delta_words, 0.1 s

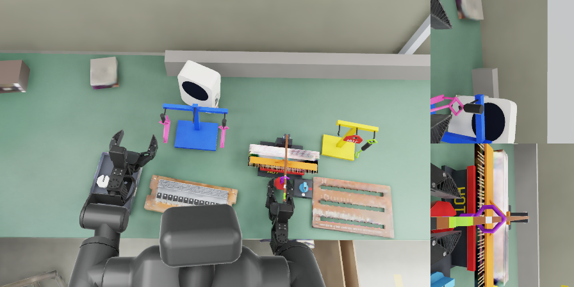R 268 1236 355, 11 27 96, 99 0 -12, 48. L -253 1066 491, 16 24 96, 99 -1 -16, 108. Camera 1278, 1 92 38, 100 -1 0

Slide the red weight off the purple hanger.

R down 1 near 1 tipaway 0 close 45
